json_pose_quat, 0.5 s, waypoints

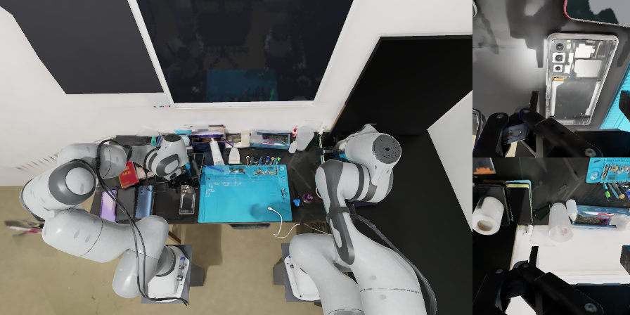R 346 -361 389, 46 1 -89, 0 100 1, 88. L 320 248 35, -35 -2 -94, 3 -100 0, 87. Camera -93 -15 1203, 46 1 -89, -1 -100 -2
{"right": {"position": [0.346, -0.361, 0.389], "rotation": [0.239, 0.001, 0.971, 0.003], "gripper": 0.088}, "left": {"position": [0.320, 0.248, 0.035], "rotation": [0.005, 0.984, 0.016, -0.177], "gripper": 0.087}}

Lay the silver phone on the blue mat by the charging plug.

{"left": {"position": [0.329, 0.248, 0.007], "rotation": [0.002, 0.985, -0.001, -0.173], "gripper": 0.088}}
